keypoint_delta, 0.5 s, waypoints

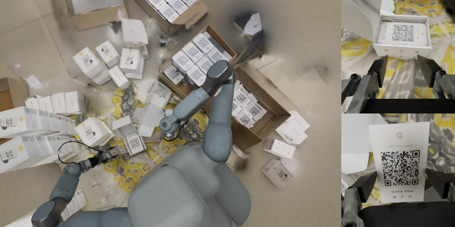R -8 1189 65, 1 100 2, 100 -1 -2, 84. L -387 1273 -100, 67 64 37, 48 0 -88, 50. Camera 1424, 0 99 13, 100 0 0

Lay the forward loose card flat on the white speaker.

R444506465510499487488500508 L500500500503500497498500504
